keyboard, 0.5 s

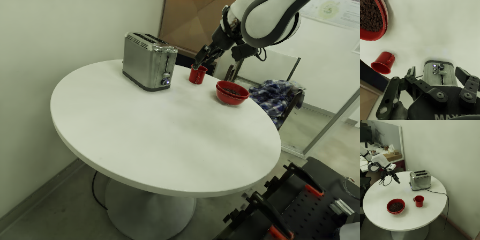R 128 190 671, -26 89 36, -66 11 -75, 87. Camera 356, 13 55 82, 97 -23 0

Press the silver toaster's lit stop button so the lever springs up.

> a26 f41 w3 k2 e3 j15
